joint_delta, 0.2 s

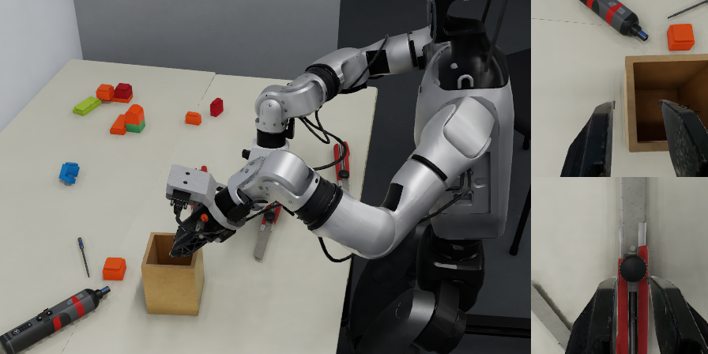R joints -84 -8 66 26 4 69 70, 292 45 62, -2 17 -98, 100 0 -2, 17. L joints -47 50 10 7 -72 81 33, 376 283 142, 71 10 -69, 14 -99 0, 27. Camera 87 1010 819, 17 -79 -59, -98 -21 0

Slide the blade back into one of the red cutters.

R536527505570488438469492
